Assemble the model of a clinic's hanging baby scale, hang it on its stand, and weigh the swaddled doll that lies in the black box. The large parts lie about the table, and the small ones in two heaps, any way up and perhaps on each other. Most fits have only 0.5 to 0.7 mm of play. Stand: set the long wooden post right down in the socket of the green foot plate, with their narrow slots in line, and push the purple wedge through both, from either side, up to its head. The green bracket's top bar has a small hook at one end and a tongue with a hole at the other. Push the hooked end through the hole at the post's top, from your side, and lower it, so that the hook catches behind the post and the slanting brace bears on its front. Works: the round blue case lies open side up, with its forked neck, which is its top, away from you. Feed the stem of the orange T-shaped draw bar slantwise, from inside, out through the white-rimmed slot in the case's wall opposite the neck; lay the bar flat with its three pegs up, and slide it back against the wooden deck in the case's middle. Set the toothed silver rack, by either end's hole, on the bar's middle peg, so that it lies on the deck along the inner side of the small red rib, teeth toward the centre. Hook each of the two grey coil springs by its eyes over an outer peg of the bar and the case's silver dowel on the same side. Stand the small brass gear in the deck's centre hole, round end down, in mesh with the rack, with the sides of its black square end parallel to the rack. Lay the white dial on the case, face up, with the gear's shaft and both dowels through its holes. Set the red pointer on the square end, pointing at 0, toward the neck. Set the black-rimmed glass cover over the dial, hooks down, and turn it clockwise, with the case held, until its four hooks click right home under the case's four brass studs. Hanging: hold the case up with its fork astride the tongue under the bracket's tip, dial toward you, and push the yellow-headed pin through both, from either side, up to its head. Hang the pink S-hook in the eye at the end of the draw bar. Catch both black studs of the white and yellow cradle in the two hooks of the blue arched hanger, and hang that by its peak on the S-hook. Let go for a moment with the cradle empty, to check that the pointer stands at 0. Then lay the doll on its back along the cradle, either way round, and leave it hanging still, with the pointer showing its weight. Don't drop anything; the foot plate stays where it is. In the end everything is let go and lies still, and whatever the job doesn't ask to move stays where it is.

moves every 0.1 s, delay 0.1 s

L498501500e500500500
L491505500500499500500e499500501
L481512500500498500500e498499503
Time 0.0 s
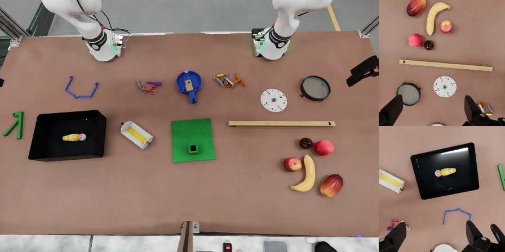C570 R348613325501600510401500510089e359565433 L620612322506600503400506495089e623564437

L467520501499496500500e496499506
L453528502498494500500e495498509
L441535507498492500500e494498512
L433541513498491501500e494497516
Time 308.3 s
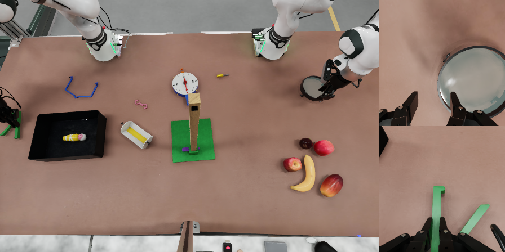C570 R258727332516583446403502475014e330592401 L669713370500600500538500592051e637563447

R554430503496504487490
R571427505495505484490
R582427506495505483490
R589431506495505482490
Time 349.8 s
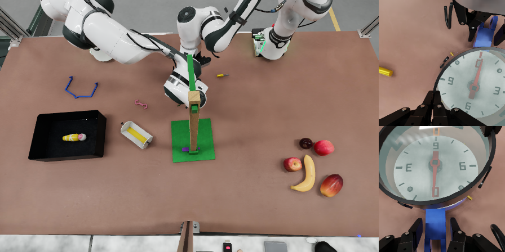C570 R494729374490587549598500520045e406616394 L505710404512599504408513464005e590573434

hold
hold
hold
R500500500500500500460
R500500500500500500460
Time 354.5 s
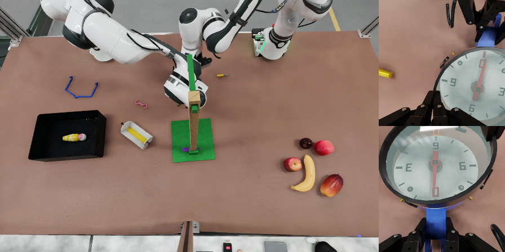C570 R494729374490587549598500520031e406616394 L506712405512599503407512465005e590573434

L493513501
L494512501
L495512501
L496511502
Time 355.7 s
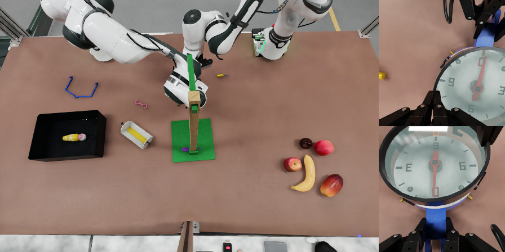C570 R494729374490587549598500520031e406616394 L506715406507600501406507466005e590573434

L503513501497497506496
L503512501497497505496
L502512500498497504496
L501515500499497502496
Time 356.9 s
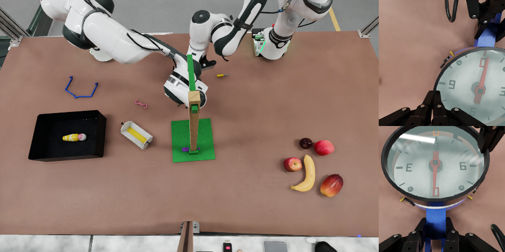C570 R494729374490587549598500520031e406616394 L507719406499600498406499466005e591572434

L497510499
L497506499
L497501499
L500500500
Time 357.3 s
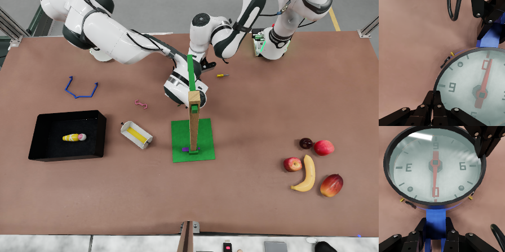C570 R494729374490587549598500520031e406616394 L507721406499600498407498464005e589573433

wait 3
L500499500
L500498500
L500495500
L500493500
L499489500502500497496
L498486500503500495496
L498483500504500494496
L497481500505499493496
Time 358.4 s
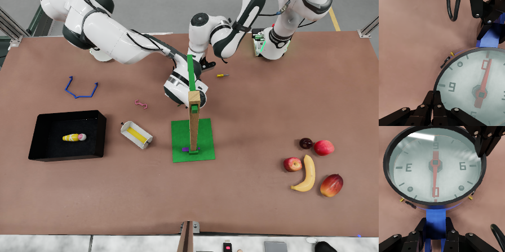C570 R494729374490587548598500520031e406616394 L507720406501600498407501464005e589573433

L496480500506499493496
L496480500506499493496
L495479500506500493496
L495479499507500494496
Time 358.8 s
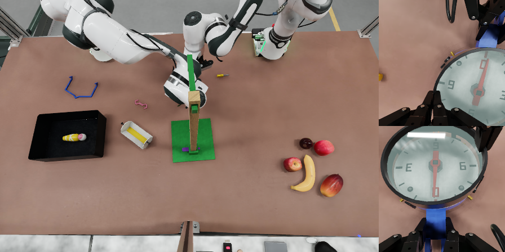C570 R494729374491587548598499520031e406616394 L506717405508600500407508463005e588574433

L495480500506500495496
L495482500506500496496
L496484500505501497496
R499500501 L497486500504501498496
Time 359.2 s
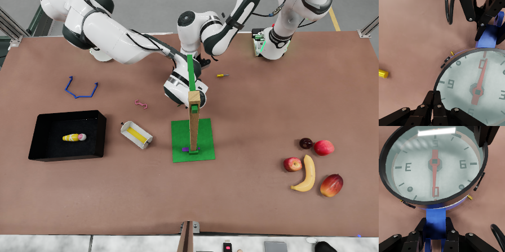C570 R494729374491587548598499520031e406616394 L505715405513599503408514463005e587575432

R499500501 L497488500504501499496
R499500502 L498488501504501500496
R499500502 L498489501504501500496
R499500502 L498489501504501500496
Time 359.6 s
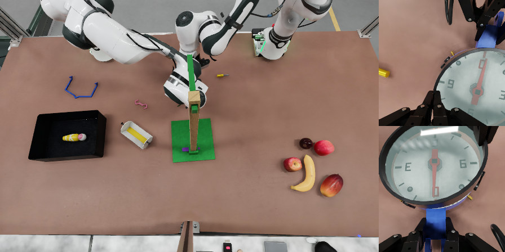C570 R494729374491587548598499520031e406616394 L505714405515599504408515463005e587575432

L499490501503501500496
L500493501
L501496502
L501497503
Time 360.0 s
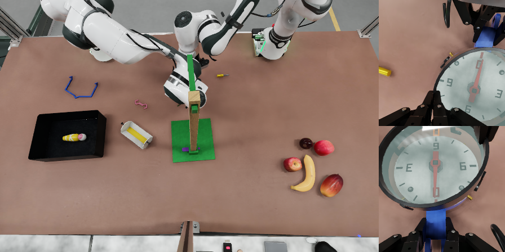C570 R493729375490587549598500520031e406616394 L504712404515599506408516464005e587575432

L501498504
L501498504
L501498503
L501498502
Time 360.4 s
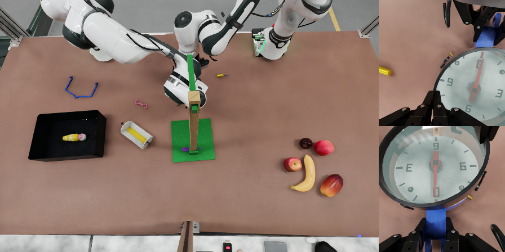C570 R493729375490587549598500520031e406616394 L504712405515599507408517464005e587575432

L501498501
hold
hold
hold
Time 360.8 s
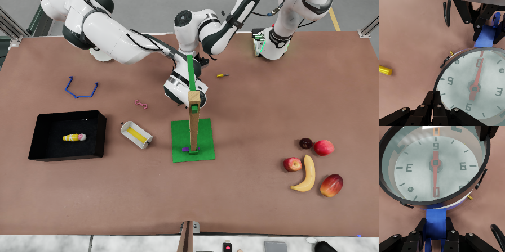C570 R493729375490587549598500520031e406616394 L504711405515599507408516464005e587575432

hold
hold
hold
L498501500
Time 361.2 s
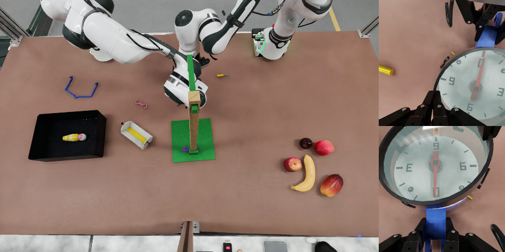C570 R493729375490587549598500520031e406616394 L505711405515599506408516464005e588574432

L498501500
L498501500
L498501500
L498502500500499502496
L498504501499499503496
L498507501499499504496
L500508501499500503496
L501506501
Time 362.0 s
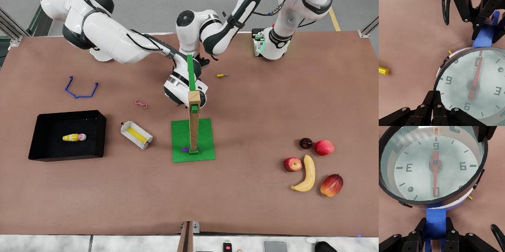C570 R493729375490587549598500520031e406616394 L504712405512599506408513464005e588574432

L501506500
L500506499
L500505499
L500505499
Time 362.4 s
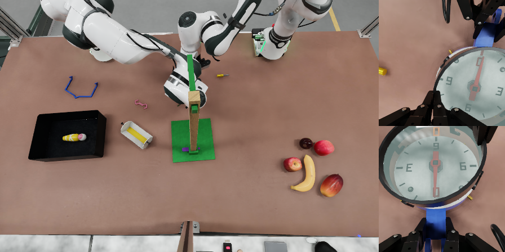C570 R494729375490587549598500520031e406616394 L504714406511599506408512464005e588574432

L499505498
L500505499
L502504499
L503504500
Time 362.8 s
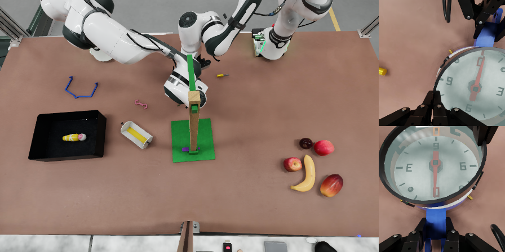C570 R494729375490587549598500521031e406616394 L504714406510599506408512464005e588574432

L503504500
L503503500
L503502500
L503503500499500501496
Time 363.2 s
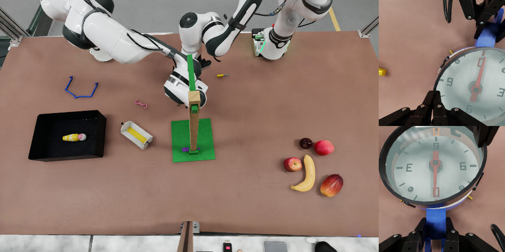C570 R494729375490587549598500521031e406616394 L505715406510599506408512463005e588574432

L503505501498500502496
L503506501498500504496
L504507501497500505496
L505507500496500505496
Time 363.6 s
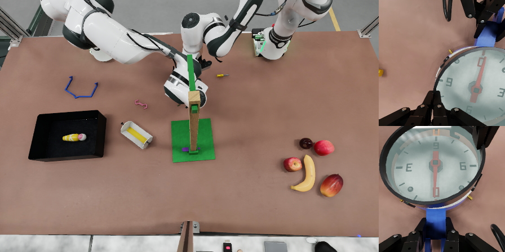C570 R494729375490587549598500521031e406616394 L505716406507600505407508463005e588574432

L505509500496500505496
L505510500497500505496
L505512500497500504496
L504514499497500502496
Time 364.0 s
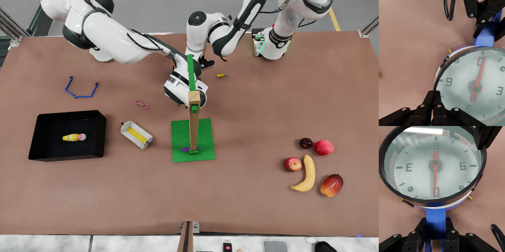C570 R494729375490587549598500521031e406616394 L505717406501600502407502463005e590573434

L503516498
L502517498
L500500500500500500496
hold
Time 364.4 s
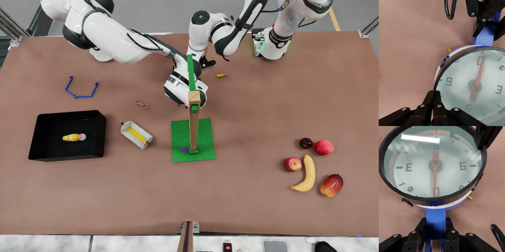C570 R494729375490587549598500521031e406616394 L505717407498600501407499463005e591572434

hold
hold
hold
hold
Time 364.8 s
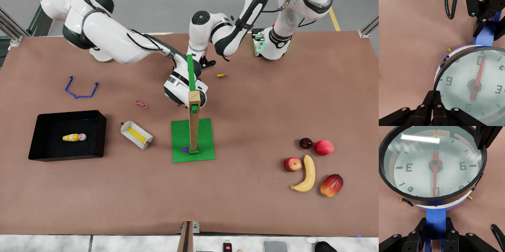C570 R494729374490587548598500520031e406616394 L505717407498600501407499463005e591572434

hold
L500498500
L501496499501500499496
L501494498503500498496
L501491496505501495496
L500488495506501494496
L497485494506501493496
L494485495505501493496
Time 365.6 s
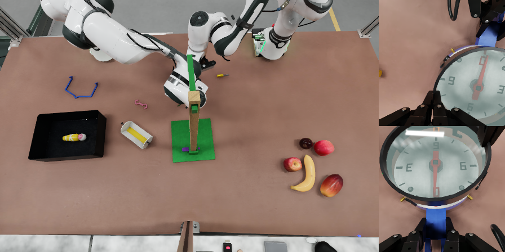C570 R494729374490587548598499520031e406616394 L506715406502600505407503463005e592572434

L494488496504501493496
L494492496504500494496
L494497497503500496496
L493501498503500498496
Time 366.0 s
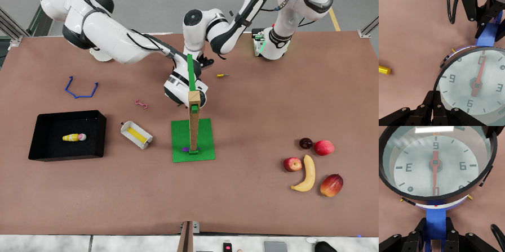C570 R494729374491587548598499520031e406616394 L506711406508599508407510464005e592572434

L493503498
L494504499
L494504498
L493504498
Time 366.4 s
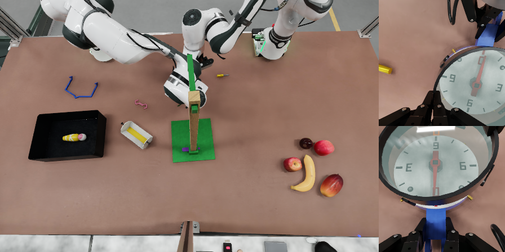C570 R494729374491587548598499520031e406616394 L506710406508599508407511464005e591572433

L493504498
L494504498
L497503499
hold
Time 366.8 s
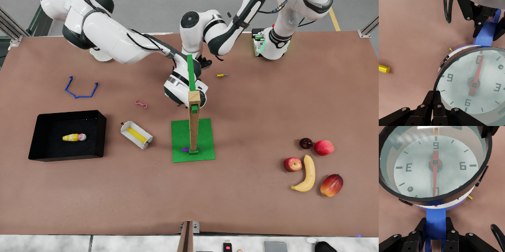C570 R494729374491587548598499520031e406616394 L505711405509599510407512464005e590573432

hold
L502498499
L502498499
L502498499
L502498500
L502498500
L502498501
L502498501
L502498501
L502498501
L502498501
L502498501
L502499501
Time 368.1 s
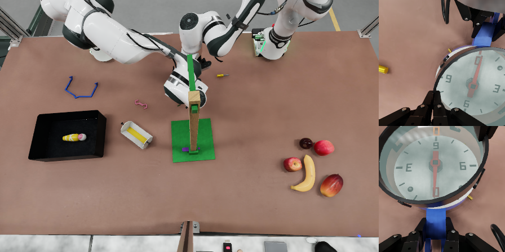C570 R494729374490587548598500520031e406616394 L504712405509599510407512464005e589574431

L502500501
L502500501
hold
hold
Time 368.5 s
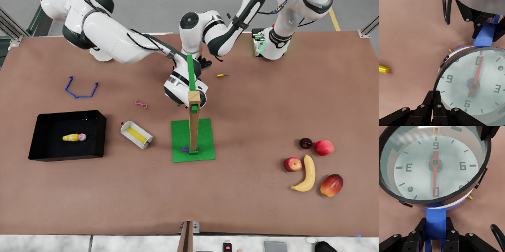C570 R494729374490587548598500520031e406616394 L505711405509599510407512464005e590573432

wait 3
L498502500
L498503500499500501496
L498506500
L497509500
L497509499
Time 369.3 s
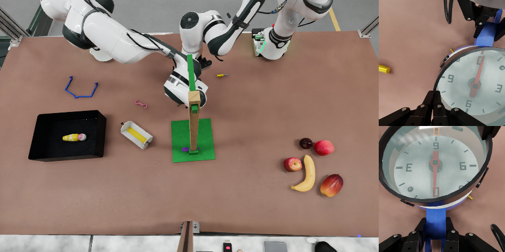C570 R494729374490587549598500520031e406616394 L505712406509599510407512464005e590573432

L497510498
L496512498
L496511498
L496511498
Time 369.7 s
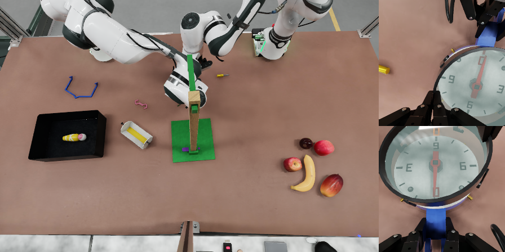C570 R494729374490587549598500520031e406616394 L505712406509599510407512464005e590573432

L497510499
L499510500
L500510500
L500510500
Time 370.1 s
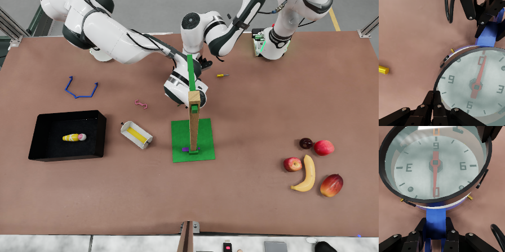C570 R494729374490587549598500520031e406616394 L505713406508599510407511464005e590573432

L500509500
L500509500499499501496
L500510500499499502496
L501511500498499503496
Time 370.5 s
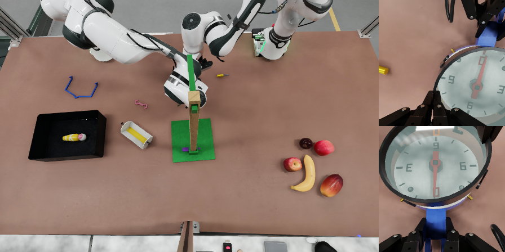C570 R494729374490587549598500520031e406616394 L505714406508599509407511464005e590573432

L502511501498499504496
L502510501497500505496
L502509501497500505496
L503507501497500506496
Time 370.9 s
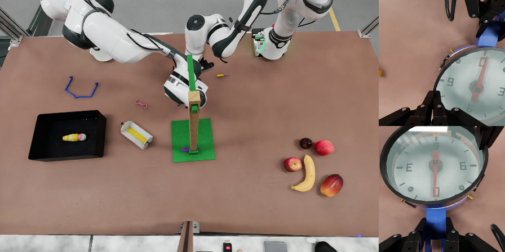C570 R494729374490587549598500520031e406616394 L506717406503600508407506463005e590573432

L503506500497500505496
L502505500497500505496
L501504499497500503496
L501504499
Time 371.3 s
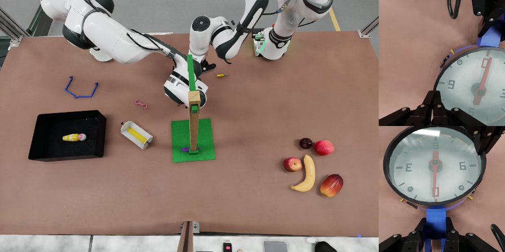C570 R494729375490587549598500520031e406616394 L506720406498600506407500463005e590573432

L500504498
L499504498
L499503498
L499503498
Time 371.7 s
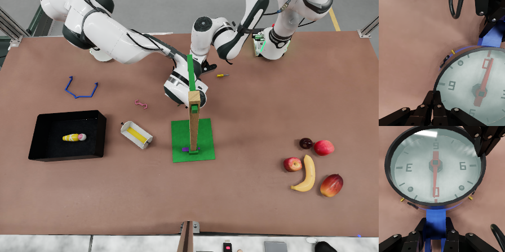C570 R494729375490587549598500520031e406616394 L506721406496600505407499463005e590573432

L499503498
L499503498
L499503498
L498503499
L498503499
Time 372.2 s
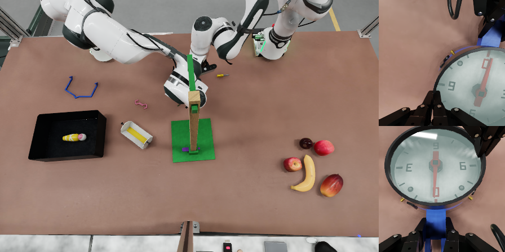C570 R494729375490587549598500520031e406616394 L506721406497600504407498464005e590573432

L498502499
L498502499
L498502499
L498502499
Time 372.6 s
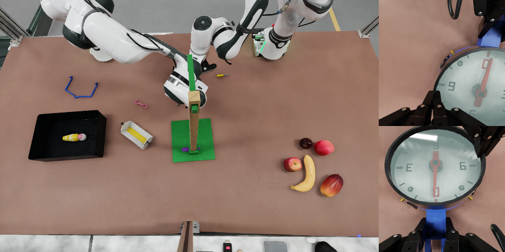C570 R494729375490587549598500520031e406616394 L506721406497600503407498463005e590573432

L498502499
L498502499
L498502499
L498502499
L498502499
L499502498501503500496
L500501497501505500496
L501501494501510499496
L502501491501515499496
